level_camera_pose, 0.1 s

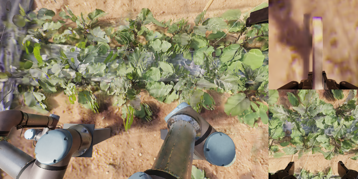R 366 337 288, 2 88 48, -100 2 0, 88. L -781 1381 -60, 0 100 0, -21 0 -98, 20. Camera 1470, -1 97 25, 100 1 0
R592584322502588548400502500088 L305845235500600500479500402020

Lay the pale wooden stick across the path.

L305845234500600500480500402000
